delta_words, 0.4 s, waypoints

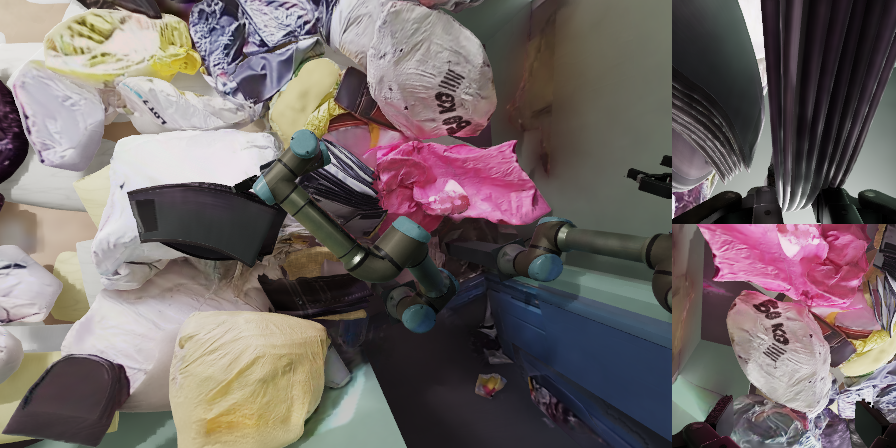R 779 650 106, -15 88 45, -95 0 -32, 88. L -225 994 63, -92 7 -38, -1 -99 -17, 24. Camera 1496, 10 99 -4, 99 -10 0

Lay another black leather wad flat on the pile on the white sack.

L left 1 down 29 tipaway 3 ccw 1 tipleft 2 close 24
